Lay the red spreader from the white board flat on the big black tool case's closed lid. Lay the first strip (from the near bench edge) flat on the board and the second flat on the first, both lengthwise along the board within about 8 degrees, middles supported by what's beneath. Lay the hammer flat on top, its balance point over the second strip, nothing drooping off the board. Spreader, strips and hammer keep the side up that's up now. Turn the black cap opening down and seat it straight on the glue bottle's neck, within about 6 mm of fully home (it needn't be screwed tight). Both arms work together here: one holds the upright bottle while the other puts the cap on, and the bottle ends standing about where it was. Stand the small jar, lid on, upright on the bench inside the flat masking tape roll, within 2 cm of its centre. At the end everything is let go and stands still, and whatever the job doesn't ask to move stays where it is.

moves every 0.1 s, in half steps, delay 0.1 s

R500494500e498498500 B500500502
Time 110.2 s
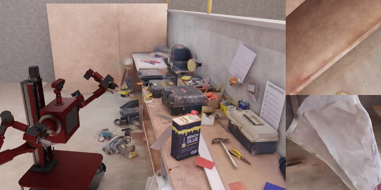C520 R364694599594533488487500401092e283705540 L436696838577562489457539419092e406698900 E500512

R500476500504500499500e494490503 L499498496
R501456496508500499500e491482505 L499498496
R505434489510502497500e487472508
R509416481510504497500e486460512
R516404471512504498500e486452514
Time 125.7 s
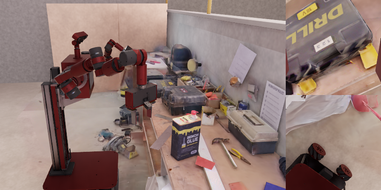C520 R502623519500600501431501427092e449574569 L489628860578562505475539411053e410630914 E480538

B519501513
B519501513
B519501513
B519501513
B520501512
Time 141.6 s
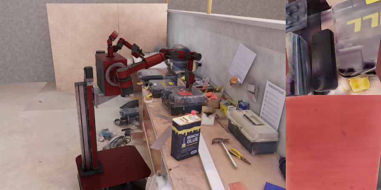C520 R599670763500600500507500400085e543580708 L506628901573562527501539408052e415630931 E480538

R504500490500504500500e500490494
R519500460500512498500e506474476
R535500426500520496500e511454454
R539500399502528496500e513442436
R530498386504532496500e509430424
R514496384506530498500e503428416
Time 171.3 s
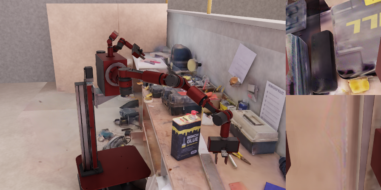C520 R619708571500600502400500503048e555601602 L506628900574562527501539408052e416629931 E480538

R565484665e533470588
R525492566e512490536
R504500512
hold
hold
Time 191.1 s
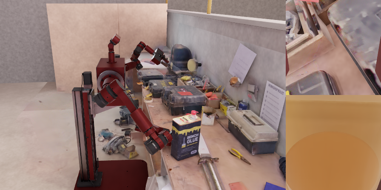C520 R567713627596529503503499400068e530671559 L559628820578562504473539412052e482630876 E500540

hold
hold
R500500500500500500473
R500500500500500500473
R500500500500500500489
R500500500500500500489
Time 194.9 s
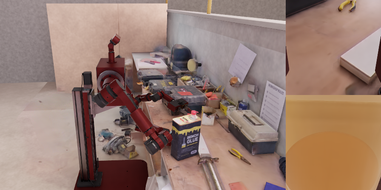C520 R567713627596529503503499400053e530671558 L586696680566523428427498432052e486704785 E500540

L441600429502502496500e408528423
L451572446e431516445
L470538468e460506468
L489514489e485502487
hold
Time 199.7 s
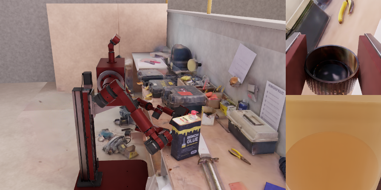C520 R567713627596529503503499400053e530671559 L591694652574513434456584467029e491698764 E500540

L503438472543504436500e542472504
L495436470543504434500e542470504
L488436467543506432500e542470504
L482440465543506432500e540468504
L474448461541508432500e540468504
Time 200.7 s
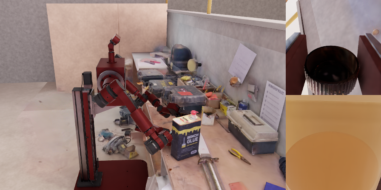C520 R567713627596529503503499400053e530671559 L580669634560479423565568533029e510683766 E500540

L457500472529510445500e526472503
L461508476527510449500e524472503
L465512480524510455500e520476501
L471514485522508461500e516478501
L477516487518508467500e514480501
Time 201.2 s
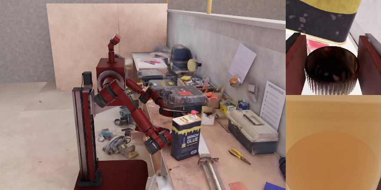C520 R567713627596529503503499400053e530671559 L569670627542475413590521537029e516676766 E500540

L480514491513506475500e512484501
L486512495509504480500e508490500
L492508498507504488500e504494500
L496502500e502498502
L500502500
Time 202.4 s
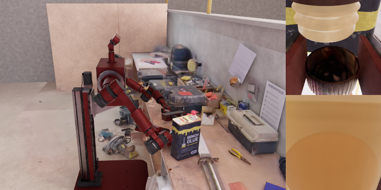C520 R567713627596529503503499400053e530671559 L566673625534478409594500535029e519673766 E500540

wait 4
L498502498
L496506498
L496506498
L496504498
L498504500
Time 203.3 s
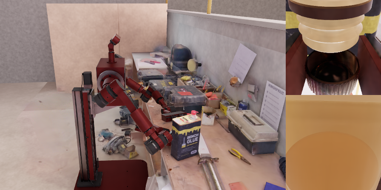C520 R567713627596529503503499400053e530671559 L566674625534478409594500534029e518673765 E500540

L500506500
L500506500
L500506500
L500504500
L498504500
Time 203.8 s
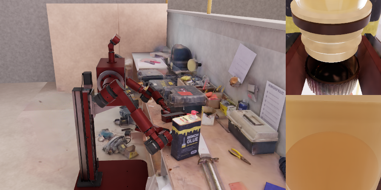C520 R567713627596529503503499400053e530671559 L566676625534478409594499535029e518673765 E500540

L498504498
L500504498
L500506500
L500506500
hold
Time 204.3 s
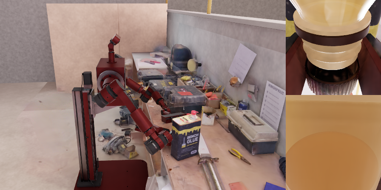C520 R567713627596529503503499400053e530671559 L566677625534478409594499535029e518674764 E500540

hold
L498502500
L498502500500500502514
L500500500500500500505
L500500500500500500495
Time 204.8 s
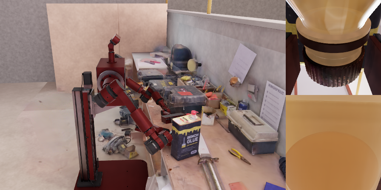C520 R567713627596529503503499400053e530671559 L566677625534478408594500535037e517674764 E500540

hold
hold
hold
hold
L500500500500500500489
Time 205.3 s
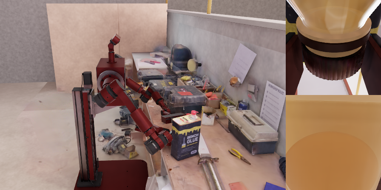C520 R567713627596529503503499400053e530671559 L566677625534478408594500534035e517674764 E500540

L500500500500500500489
L500500500500500500495
L500500500500500500495
L500498500500500500495
L500502500500500500505
L500504500
hold
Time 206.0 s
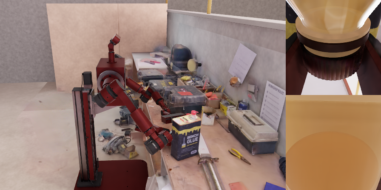C520 R567713627596529503503499400053e530671559 L566677625534477409594500534029e517674764 E500540

hold
hold
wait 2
L500502500500500500518
L500500500500500500518
hold
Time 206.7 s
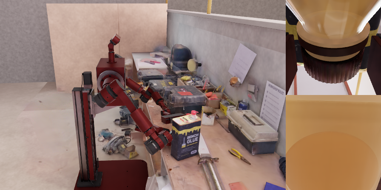C520 R567713627596529503503499400053e530671559 L566678625534478409594500534047e517674764 E500540

hold
hold
hold
L500488500500500500522
L500478500500500500522
L500474500
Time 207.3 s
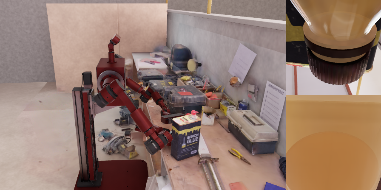C520 R567713627596529503503499400053e530671559 L565676624533478408594500534069e518674765 E500540

L502472500
L502472500
L502472502
L500484500
hold
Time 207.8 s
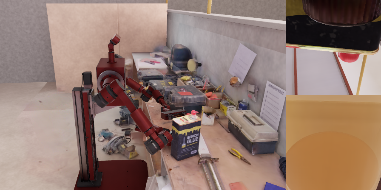C520 R567713627596529503503499400053e530671559 L565670624533478408594500534069e519672766 E500540

hold
hold
R500498500500500500516
R500498500500500500516
R500500500500500500505
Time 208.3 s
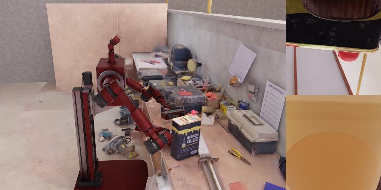C520 R567713627596529503503499400066e530671559 L565670624533478408594500534069e519672766 E500540

hold
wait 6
R478490503e498506508
R430466504e495522526
R402452497e490532540
R424464492e492526532
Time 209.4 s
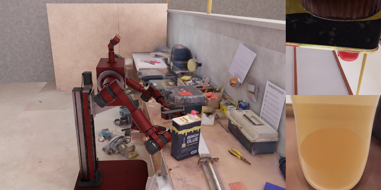C520 R557708627596528503503498400068e529673561 L565670624533478408594500534069e519672766 E500540

R468486496e495512514
R494498500
hold
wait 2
L504498500e502496502
L510494499508500502500e516480505
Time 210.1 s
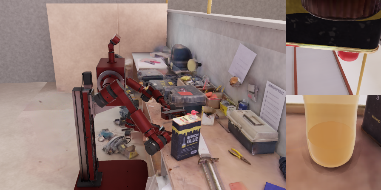C520 R550705626596529503503499400068e528676565 L565670624533478408594500534069e521670767 E500540

L518486495518502505500e531454512
L524482495524504507500e543430514
L524482499532504508500e551410517
L518482507538504510500e551392519
L509486516544506510500e547380520
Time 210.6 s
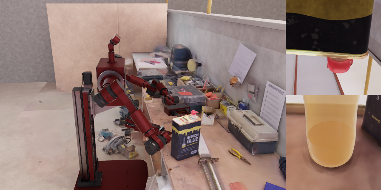C520 R550705626596529503503499400068e528676565 L570666624531504405595499531069e530652770 E500540

L498492530547506512500e539370520
Re496496500 L490498544547504512500e525372519
Re494488498 L479498557550504510500e515370519
R500490500 L473496567548504510500e509370518
R500496500 L473498569542504510500e501386516
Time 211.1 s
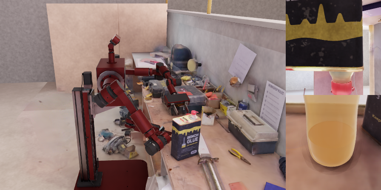C520 R550705626596529503503499400068e528677565 L566666634524546414597498526069e537622775 E500540

L475498565536502510500e495406514
L479494551526500507500e494432510
L486496531516500503500e496460506
L495498512e498484502
hold
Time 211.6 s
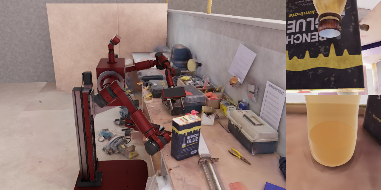C520 R550705626596529503504499400068e528677565 L561665647519567428597498523069e537603778 E500540

hold
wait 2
L525516525506498500500e503508512
L587558592520490501500e508524538
L639604677538482506500e511540567
L642632739547480514500e508550582
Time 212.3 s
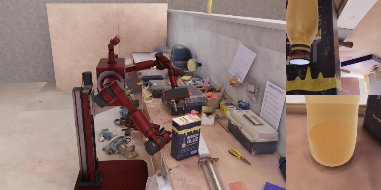C520 R550705626596529503504499400068e528677565 L573674662522575438596495527069e537606783 E500540

L609634760547482522500e504554586
L565612731537486526500e498548574
L527570648521492519500e498530548
L507526556508496506500e499512518
L500504508
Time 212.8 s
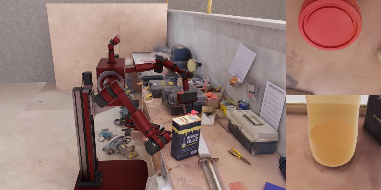C520 R550705626596529503504499400068e529677565 L594701715513594468593500538069e538617800 E500540

hold
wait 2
L500504498
L500510496
L498514494
L496514494
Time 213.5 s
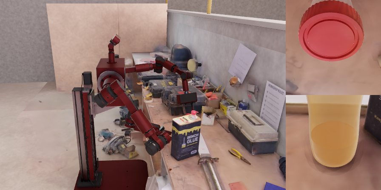C520 R550705627596529503504499400068e529677565 L594703715513594468593500538069e538618801 E500540

L498520498
L500524500
L500514500
L498512500
L500518500
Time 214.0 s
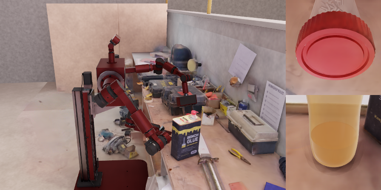C520 R550705627596529503504499400068e529677565 L593707715513594468592500538069e538620800 E500540

L500516500
L500506500500500500465
L500502500500500500465
L500500500500500500489
L500500500500500500492
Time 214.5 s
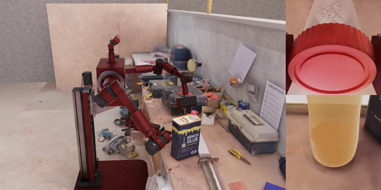C520 R550705627596529503504499400068e529677565 L593710715513594468592500538042e538622800 E500540

L500500500500500500492
L500500500500502500492
L498488500
L498476500
L502472502
L502472500
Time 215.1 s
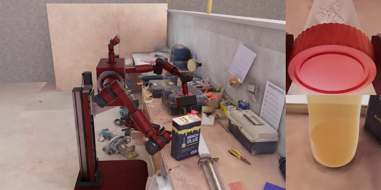C520 R550705627596529503504499400068e529677565 L593708715513594468593500537042e538621800 E500540

L500472500
L500472500
L502482500
L500494498
hold
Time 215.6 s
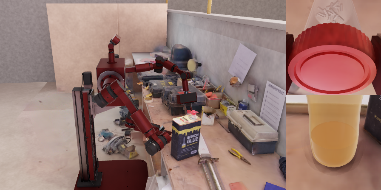C520 R550705627596529503504499400068e529677565 L593702715513594468593500537042e538617801 E500540

hold
L494490500500498502490e500496502
L472468493496498506490e497484514
L447438487493498510490e494472530
L421410488491496514490e490462542
L400388493489496513490e485452555
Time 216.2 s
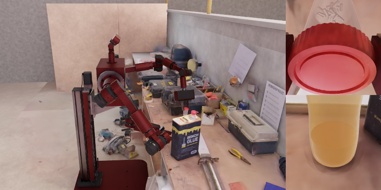C520 R550705627596529503504499400068e529677565 L582690712507593464591509540042e536611806 E500540

L384372504491498512490e479446563
L371364517496500508490e474444567
L364366533498500504490e468444566
L363380549e464446568
L371398559502500494490e460450566
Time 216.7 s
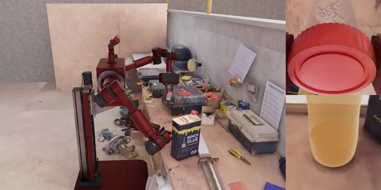C520 R550705626596529503504499400068e529677565 L546656718500592460590517541042e529598823 E500540

L384418568507498490490e461456558
L402438569507496486490e463464550
L423458562505496486490e468474542
L447474547505498488490e474482531
L472486529502498492490e485488517
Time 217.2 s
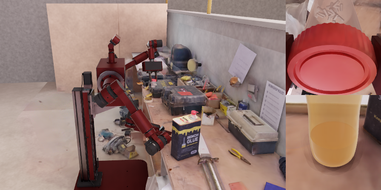C520 R550705627596529503504499400068e529677565 L522641734510593465589507544042e521590835 E500540

L491494510e494496508
hold
hold
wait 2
L502502502498502502490e500508506
L511508511494502504490e497532524
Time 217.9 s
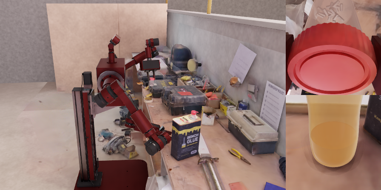C520 R550705627596529503504499400068e529677565 L520640737512593465590505544042e518592840 E500540

L523516521488500503490e489562548
L534528534480500505490e474590571
L543542550478498505490e455612588
L548558571478492503490e433624595
L545576590480488503490e405628599
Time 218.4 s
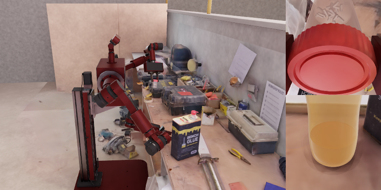C520 R550705626596529503504499400068e529677565 L528648746510587452589514543042e511610854 E500540

L538592612484486501490e377620598
L525606633490484499490e351600591
L507618649500482498490e334576578
L486620662510480498490e327544563
L464612664516484499490e329512550
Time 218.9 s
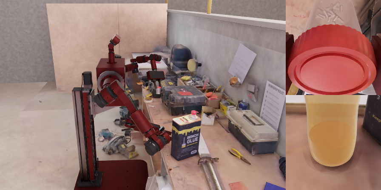C520 R550705626596529503503499400068e528677565 L535678784520583448583514554042e472635878 E500540

L446602662522488501490e338484534
L436586653526492503490e359462521
L433564635526496503490e381452512
L436544611522498503490e408450505
L450530582518500503490e436458501
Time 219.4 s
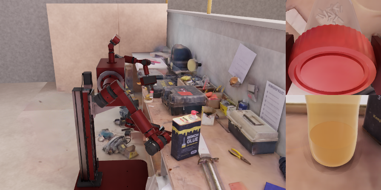C520 R550705626596529503504499400068e529677565 L520697819522592467580503560042e439630885 E500540

L469516548512500505490e466474498
L489504517e488490499
hold
hold
hold
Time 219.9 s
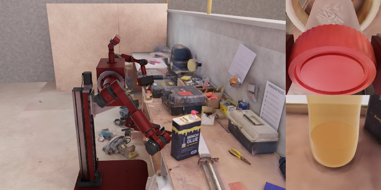C520 R550705627596529503504499400068e529677565 L515700829521594474580500561042e431625885 E500540

hold
L496508500
L494516498
L496518500
L498518500
L500520500
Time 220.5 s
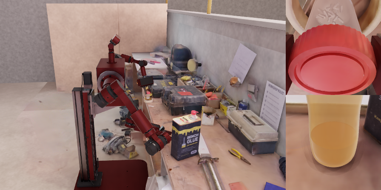C520 R550705627596529503504499400068e529677565 L514703828521594473580500560042e431625885 E500540

L500520500
L500518500
L500518500
L500514500
L498510500
